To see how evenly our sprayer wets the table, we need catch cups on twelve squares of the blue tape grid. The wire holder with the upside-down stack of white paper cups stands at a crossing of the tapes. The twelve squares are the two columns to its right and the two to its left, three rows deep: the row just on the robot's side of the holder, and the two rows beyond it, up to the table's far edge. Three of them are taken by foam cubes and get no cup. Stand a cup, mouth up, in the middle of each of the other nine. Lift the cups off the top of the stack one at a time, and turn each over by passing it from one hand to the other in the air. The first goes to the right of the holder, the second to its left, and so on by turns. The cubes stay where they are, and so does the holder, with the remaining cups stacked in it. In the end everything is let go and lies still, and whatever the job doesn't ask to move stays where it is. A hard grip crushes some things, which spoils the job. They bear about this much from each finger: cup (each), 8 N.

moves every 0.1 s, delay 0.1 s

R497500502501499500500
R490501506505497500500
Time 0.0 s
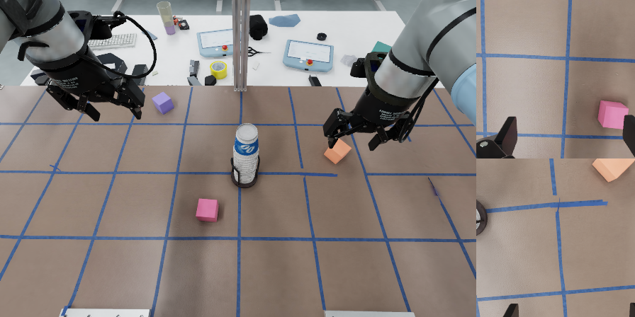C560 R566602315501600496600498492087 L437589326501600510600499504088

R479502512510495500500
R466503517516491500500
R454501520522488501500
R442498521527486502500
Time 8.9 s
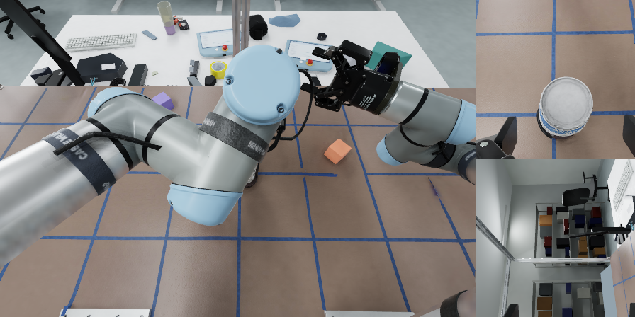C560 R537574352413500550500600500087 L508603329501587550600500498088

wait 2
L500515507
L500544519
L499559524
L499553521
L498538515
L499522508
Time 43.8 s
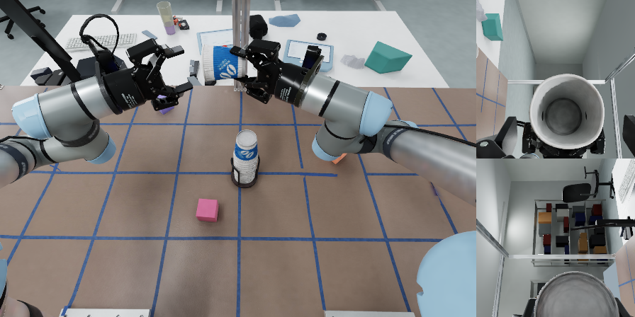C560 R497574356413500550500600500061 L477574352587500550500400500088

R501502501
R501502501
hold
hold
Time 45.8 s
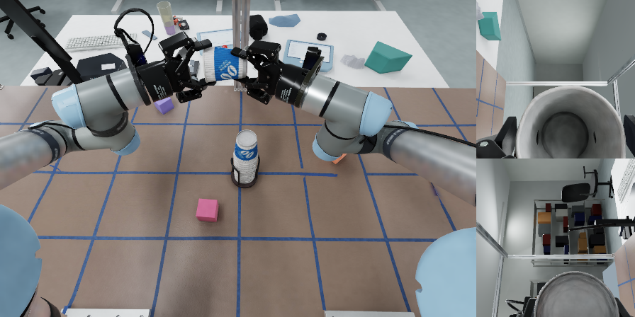C560 R498574357413500550500600500061 L490575359587500550500400500088

L499500500500500500492
L499500500500500500492
L499500500500500500492
hold
hold
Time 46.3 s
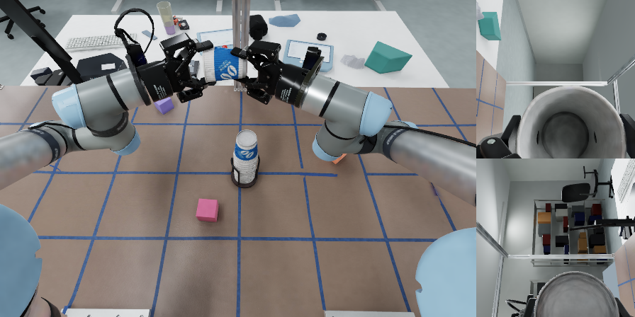C560 R498574357413500550500600500061 L490575359587500550500400500081

hold
hold
R500500500500500500526
R500500500500500500526
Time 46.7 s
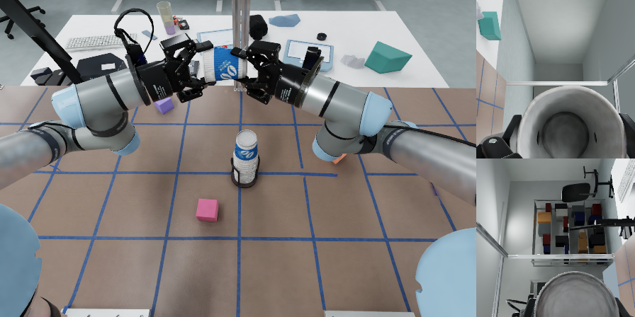C560 R498574357413500550500600500061 L490575359587500550500400500081

R500500500500500500526
R500500500500500500526
R500500500500500500515
hold
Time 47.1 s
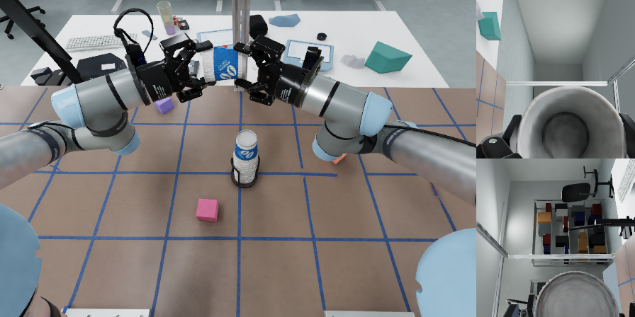C560 R498574357413500550500600500087 L490575359587500550500400500081

hold
R513500501
R543499502
R582499500
R614500494
R626501487
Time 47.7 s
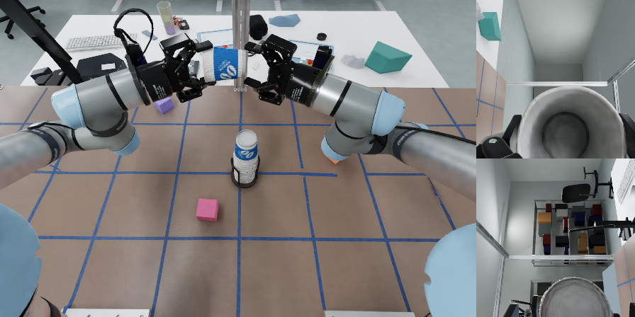C560 R507574357413500550500600500087 L490575359587500550500400500081

R600501487
R579501486
R549501490
R529501493
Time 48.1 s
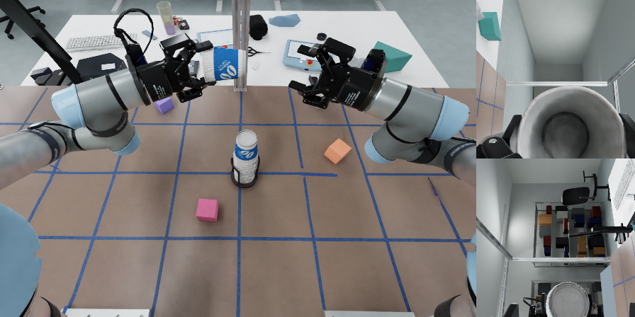C560 R532574354413500550500600500087 L490575359587500550500400500081

R515501496
R507501498
R504501499
hold
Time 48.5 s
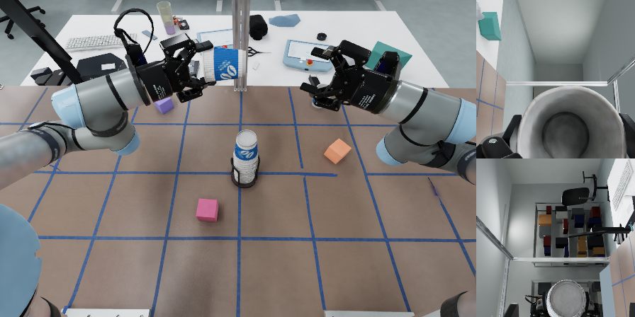C560 R537574352413500550500600500087 L490575359587500550500400500081

hold
hold
hold
hold
